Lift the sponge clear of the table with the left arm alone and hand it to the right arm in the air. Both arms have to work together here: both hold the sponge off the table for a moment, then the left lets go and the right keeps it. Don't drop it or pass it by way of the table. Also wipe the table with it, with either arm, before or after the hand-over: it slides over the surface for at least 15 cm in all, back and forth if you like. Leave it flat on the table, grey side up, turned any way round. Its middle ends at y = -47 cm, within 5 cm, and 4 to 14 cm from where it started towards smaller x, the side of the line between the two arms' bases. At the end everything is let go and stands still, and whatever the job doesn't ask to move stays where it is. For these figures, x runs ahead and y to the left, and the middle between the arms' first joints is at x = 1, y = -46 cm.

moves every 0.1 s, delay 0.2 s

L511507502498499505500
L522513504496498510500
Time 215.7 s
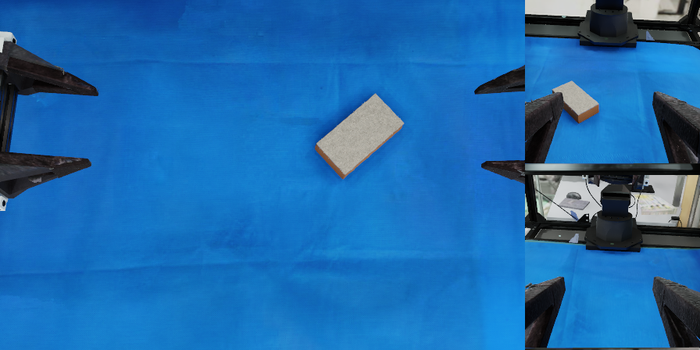C576 R545618290400501498498497600063 L463622292600504501501495400064

L531516507495497512500
L535513508495497511500
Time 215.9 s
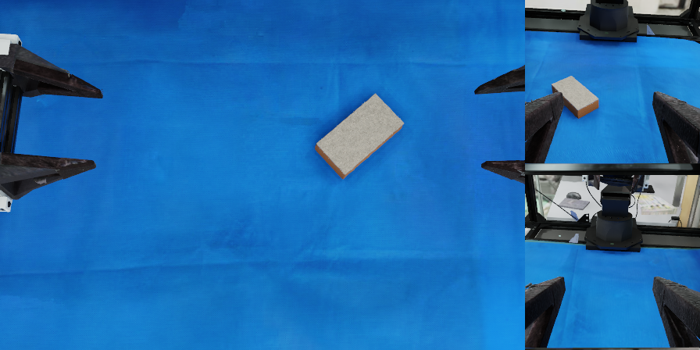C576 R545618290400501498498497600063 L466626292599511501502493400064

L537514510496496511500
L527506508498497506500
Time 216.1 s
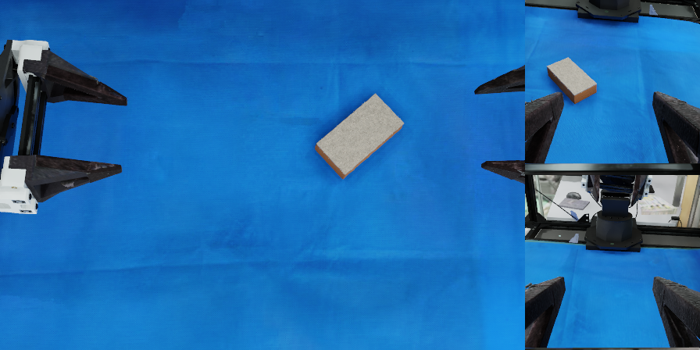C576 R545618290400501498498497600063 L472631293598520502504490401064

L527506508497497506500
L531509509496497507500
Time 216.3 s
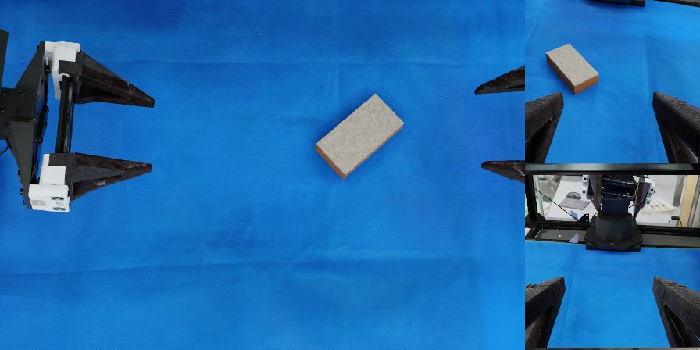C576 R545618290400501498498497600063 L477634294596527503507488401064

L535513511496496509500
L526506509498497506500
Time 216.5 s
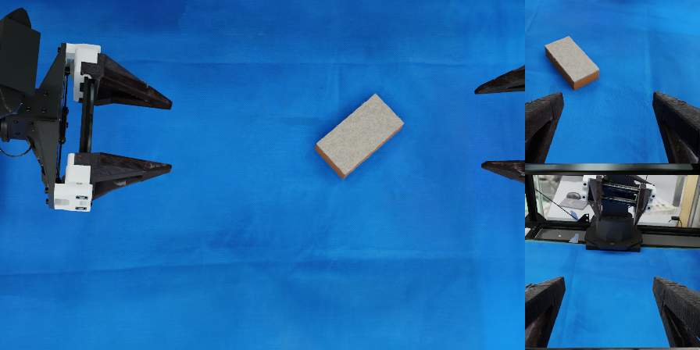C576 R545618290400501498498497600063 L482637294595532504509486401064

L526506508498497506500
L531508509497496507500
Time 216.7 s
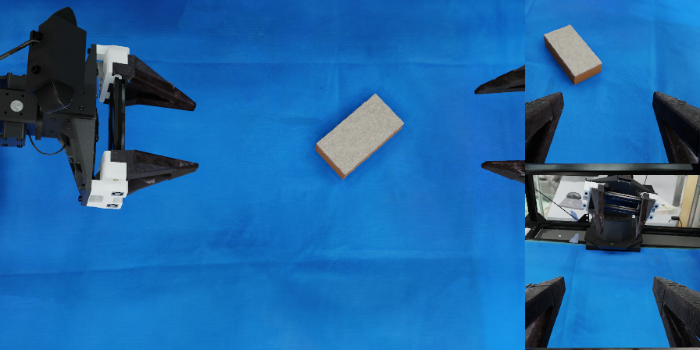C576 R545618290400501498498497600063 L487641296592538505511485402064

L536512511496496509500
L526506509497497505500
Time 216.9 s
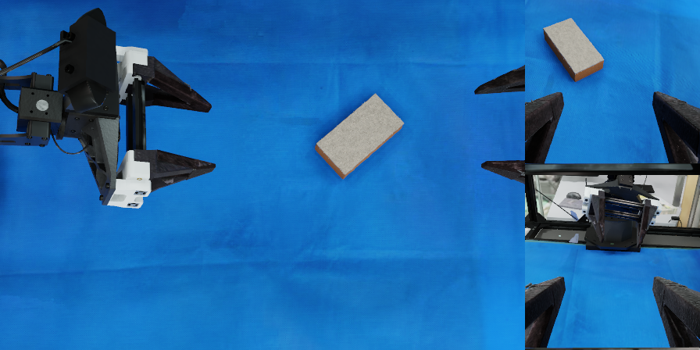C576 R545618290400501498498497600063 L491644296590543505513484402064

L526505510497496505500
L530507510497496506500
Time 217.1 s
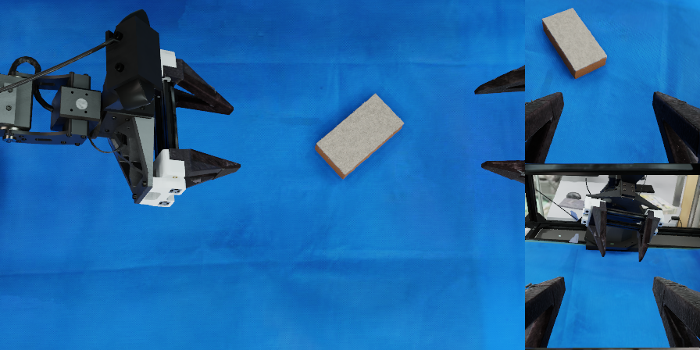C576 R545618290400501498498497600063 L496648297587549506516483403064

L535511511497495508500
L526504509498496505500
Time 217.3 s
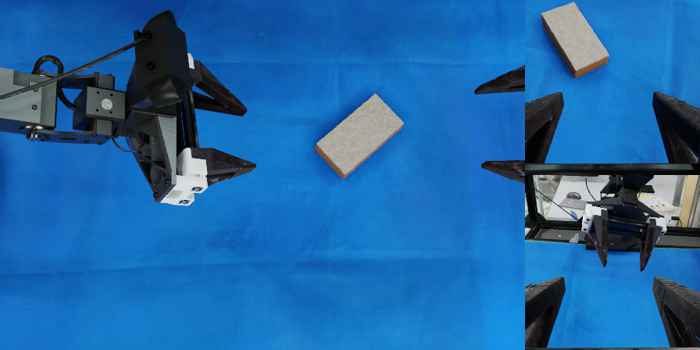C576 R545618290400501498498497600063 L501651298584554506519482403064

L526505509498495505500
L530507510498494507500
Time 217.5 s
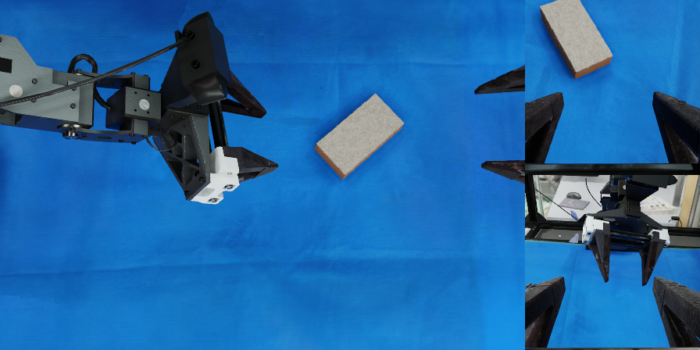C576 R545618290400501498498497600063 L505655299580559507522481404064

L529507510499495508500
L530508510499493509500
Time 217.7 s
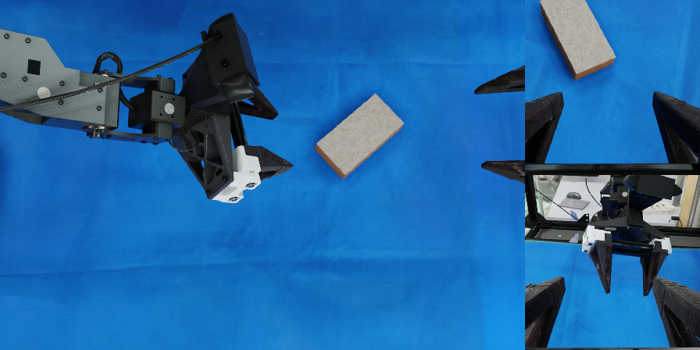C576 R545618290400501498498497600063 L510659300577564508527480406064

L531511509498491511500
L530510508498490512500
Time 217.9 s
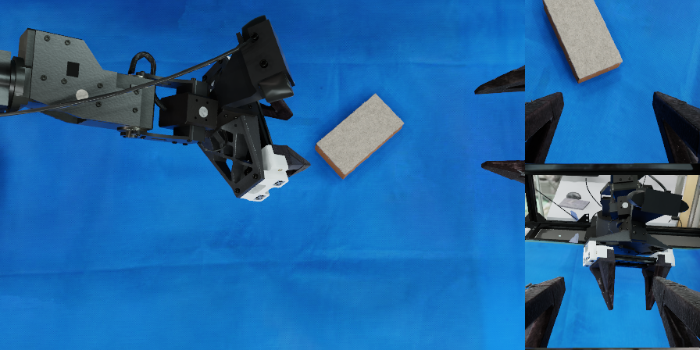C576 R545618290400501498498497600063 L514663302571569510532481407064

L527509506498490513500
L524505505499489512500
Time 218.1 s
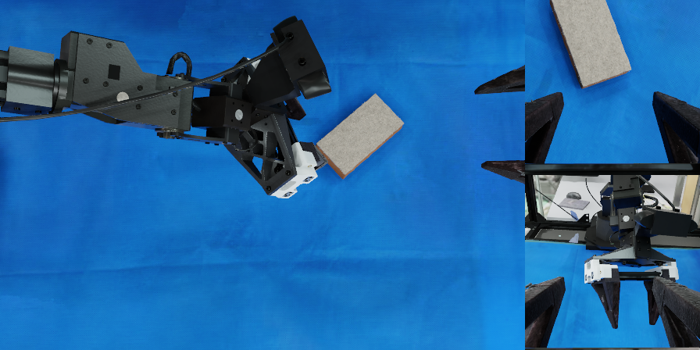C576 R545618290400501498498497600063 L519668303563576514540483410064

L521502504499489511500
L514494503500494506500
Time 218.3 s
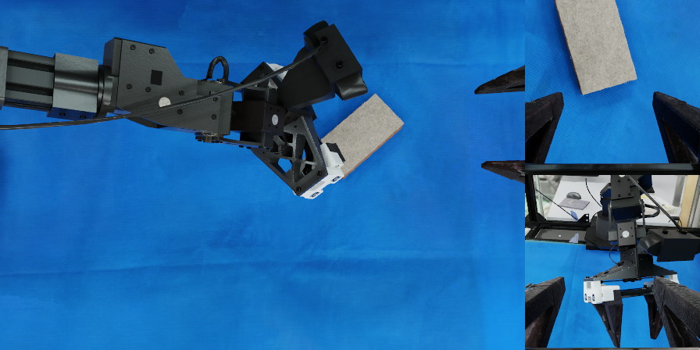C576 R545618290400501498498497600063 L523672304554582517547486413064

L511493503501493506500
L511493503500492507500
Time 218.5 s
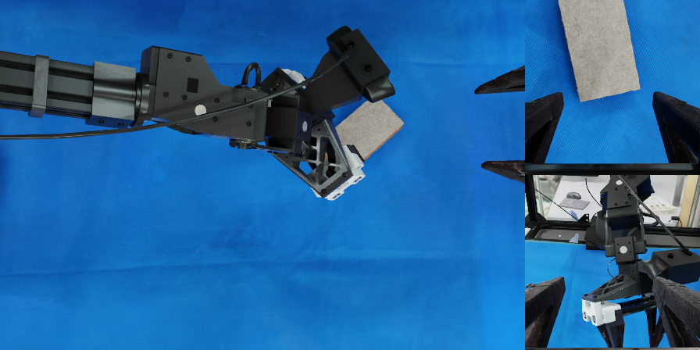C576 R545618290400501498498497600063 L524675304547586519552490415064

L510492503500493506500
L508490502500494504500
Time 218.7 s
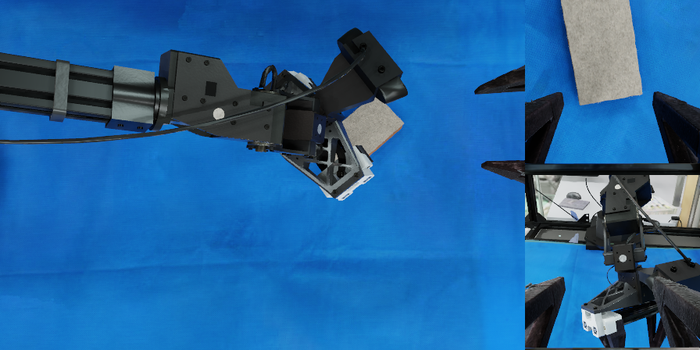C576 R545618290400501498498497600063 L525678305540589521557494418064

L507489503501493504500
L507490502501493504500
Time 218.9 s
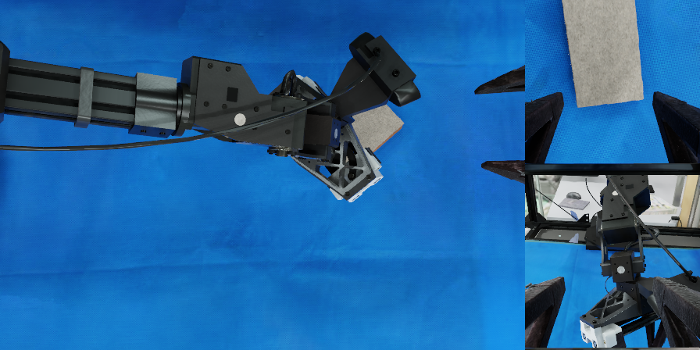C576 R545618290400501498498497600063 L526679305535591522560496420064

L506487501501496502500
L506486502
